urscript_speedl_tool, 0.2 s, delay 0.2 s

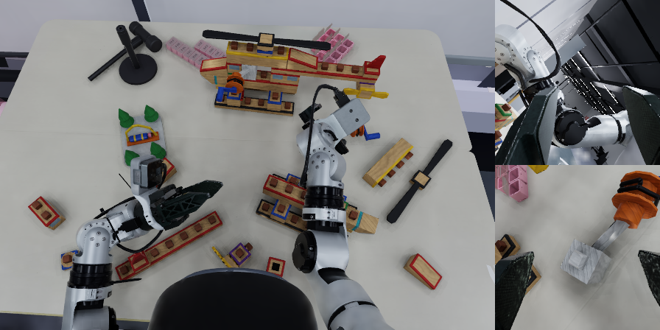R 175 628 382, 35 67 65, 58 39 -71, 81. L -57 480 176, 87 -47 16, -29 -74 -61, 49. Camera 700, 0 91 42, 100 0 0

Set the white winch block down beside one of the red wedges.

speedl(in_tool([-0.018, 0.001, 0.022, 0.02, 0.00, -0.02]), a=5) # right
rq_move(1) # right
speedl(in_tool([0.000, 0.000, 0.000, 0.00, 0.00, 0.00]), a=5) # left
rq_move(101) # left
